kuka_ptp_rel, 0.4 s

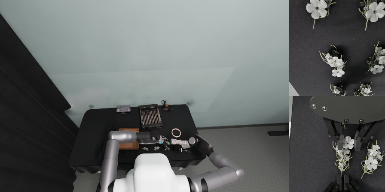R joints 40 70 -74 -92 29 -1 47, 336 -233 16, 7 63 -77, 99 -12 -1, 4. L joints -83 0 113 -76 115 -39 23, 350 -179 53, -4 -40 -91, 99 -11 1, 18. Camera -63 29 1277, 65 -1 -76, -3 -100 -1

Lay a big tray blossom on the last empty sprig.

R: GRIP(0.0)
L: PTP_REL {A1 3.39, A2 -3.50, A3 -1.06, A4 4.03, A5 2.38, A6 -0.83, A7 0.01}
L: GRIP(11.6)
